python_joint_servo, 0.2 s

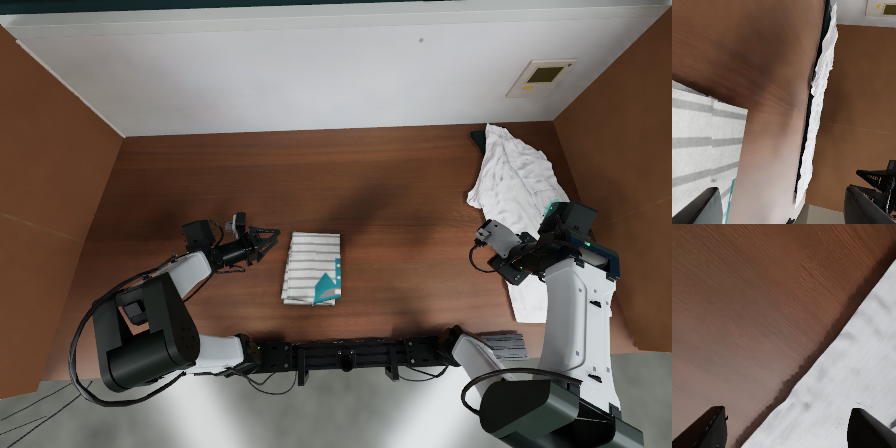R joints -32 69 58 -64 0 -73, 202 -375 172, 21 -13 -97, 63 -74 24, 49. L joints 19 96 36 -12 70 -22, 302 189 109, 42 -85 -30, 19 -24 95, 50. Camera 62 26 804, 37 -1 -93, -4 -100 -1
right.servo_j([-0.567, 1.209, 1.006, -1.116, 0.001, -1.279])
right.gripper.move(0.049)
left.servo_j([0.335, 1.679, 0.631, -0.209, 1.224, -0.389])
left.gripper.move(0.050)

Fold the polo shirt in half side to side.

right.gripper.move(0.050)
left.servo_j([0.431, 1.624, 0.858, -0.690, 1.164, 0.067])
